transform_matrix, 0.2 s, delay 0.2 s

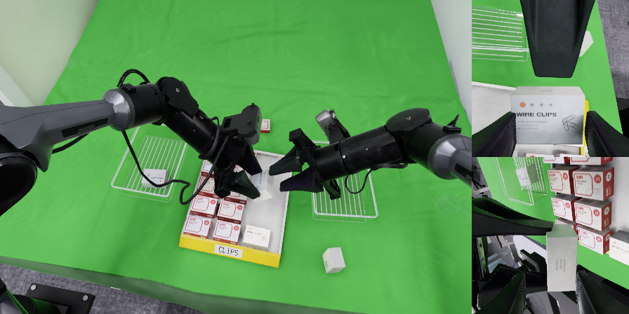R 289 -78 178, -12 80 -58, -20 -59 -78, 37. L 286 -35 158, -18 -71 -68, -97 0 25, 49. Camera 12 -38 689, 51 8 -85, 15 -99 0
right matrix: 0.973 -0.198 -0.117 0.289 -0.024 -0.594 0.804 -0.078 -0.229 -0.779 -0.583 0.178; gripper: 0.037
left matrix: 0.176 -0.968 -0.179 0.286 -0.706 0.002 -0.708 -0.035 0.686 0.251 -0.683 0.158; gripper: 0.049

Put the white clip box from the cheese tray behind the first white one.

right matrix: 0.937 -0.333 -0.104 0.288 -0.134 -0.620 0.773 -0.114 -0.322 -0.710 -0.626 0.170
left matrix: 0.364 -0.906 -0.215 0.271 -0.790 -0.178 -0.587 -0.037 0.493 0.383 -0.781 0.134; gripper: 0.043
